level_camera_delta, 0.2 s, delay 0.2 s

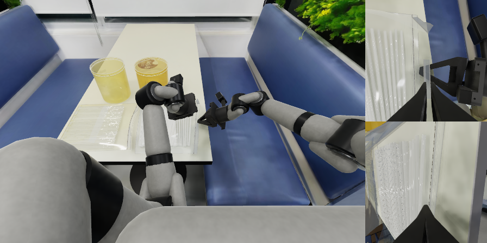R 67 533 509, -75 60 27, 62 78 0, 0. L 30 455 485, 44 73 52, 88 -46 -10, 5. Base. Camera 560, 0 73 69, 100 0 0

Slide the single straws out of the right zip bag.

R468500494499497509500 L499500501500500500495 B500500500
